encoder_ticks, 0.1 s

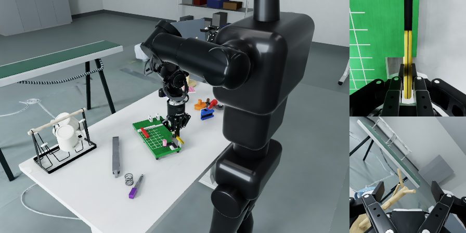R joints 14 -54 63 66 26 27 1, 510 -477 315, 99 16 -2, 12 -69 72, 87. L joints -94 -11 39 -69 10 -29 32, 297 26 39, -1 0 -100, -44 -90 0, 14. Camera -257 801 704, 50 -69 -52, -81 -59 0
2212,1429,2768,2803,2349,2353,2054,87,976,1925,2493,1268,2160,1718,2414,14

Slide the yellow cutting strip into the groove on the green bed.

2212,1429,2768,2803,2349,2353,2054,87,975,1924,2494,1273,2159,1718,2417,10
